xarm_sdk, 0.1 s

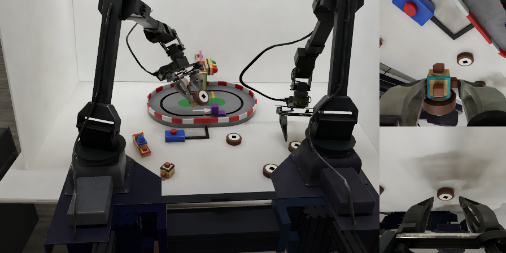R 218 -302 45, -48 9 -87, -16 -99 -1, 66. L 311 27 154, -49 -38 -78, 70 -71 -9, 42. Camera -723 124 713, 84 -6 -55, -7 -100 0
right.set_servo_cartesian([218.1, -302.3, 45.0, -179.7, 29.4, -9.3])
right.set_gripper_position(834)
left.set_servo_cartesian([310.7, 27.0, 153.6, -173.7, 37.9, 48.3])
left.set_gripper_position(531)

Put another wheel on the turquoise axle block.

right.set_servo_cartesian([213.3, -300.4, 39.6, -179.7, 29.7, -9.3])
right.set_gripper_position(850)
left.set_servo_cartesian([310.6, 26.9, 153.6, -173.7, 38.0, 48.2])
left.set_gripper_position(0)
